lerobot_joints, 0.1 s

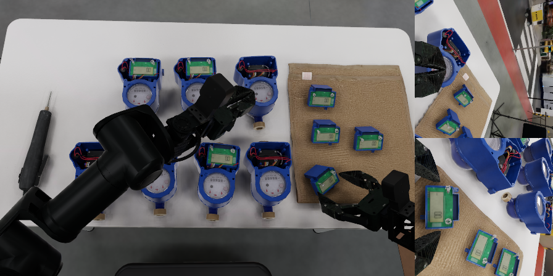R joints -12 -88 67 -104 -63 -16 11, 341 -329 37, 55 53 -64, 62 -78 -12, 79. L joints -31 18 -46 -107 36 49 6, 521 -122 164, 60 -65 -47, -74 -68 0, 0. Camera 152 0 943, 32 -3 -95, 1 -100 3
{"right_j1.pos": -11.7, "right_j2.pos": -87.9, "right_j3.pos": 67.2, "right_j4.pos": -104.0, "right_j5.pos": -63.0, "right_j6.pos": -16.0, "right_j7.pos": 10.8, "right_grip.pos": 84, "left_j1.pos": -31.2, "left_j2.pos": 17.7, "left_j3.pos": -45.8, "left_j4.pos": -106.7, "left_j5.pos": 35.5, "left_j6.pos": 48.7, "left_j7.pos": 6.3, "left_grip.pos": 0}

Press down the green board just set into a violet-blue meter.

{"right_j1.pos": -11.8, "right_j2.pos": -87.4, "right_j3.pos": 67.0, "right_j4.pos": -103.6, "right_j5.pos": -62.8, "right_j6.pos": -15.2, "right_j7.pos": 10.7, "right_grip.pos": 63, "left_j1.pos": -31.2, "left_j2.pos": 17.7, "left_j3.pos": -45.8, "left_j4.pos": -106.7, "left_j5.pos": 35.5, "left_j6.pos": 48.7, "left_j7.pos": 6.3, "left_grip.pos": 0}
